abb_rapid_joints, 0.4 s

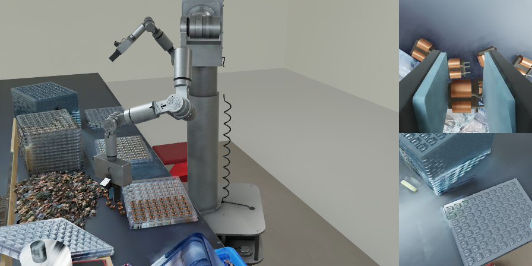R joints 129 -86 71 105 0 -98 -161, 528 -415 404, 72 -3 -69, -1 -100 3, 82. L joints -90 -57 108 -79 -34 70 -65, 325 599 68, 1 0 -100, 83 -56 1, 19. Torso joints 128. Base. Camera -66 2133 885, 4 -94 -34, -100 -4 0
T_ROB_R: MoveAbsJ [128.9,-86.1,70.6,105.2,-0.3,-97.6,-161.0], vmax, fine, tool0;
T_ROB_R: g_MoveTo 82.0;
T_ROB_L: MoveAbsJ [-90.0,-56.7,108.5,-78.5,-33.6,70.0,-65.2], vmax, fine, tool0;
T_ROB_L: g_MoveTo 19.5;
Set_torso [128.1];
Set_base [0.0,0.0,0.0];

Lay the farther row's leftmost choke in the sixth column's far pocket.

T_ROB_L: MoveAbsJ [-89.1,-56.1,108.5,-80.3,-33.6,70.5,-64.9], vmax, fine, tool0;
T_ROB_L: g_MoveTo 15.4;
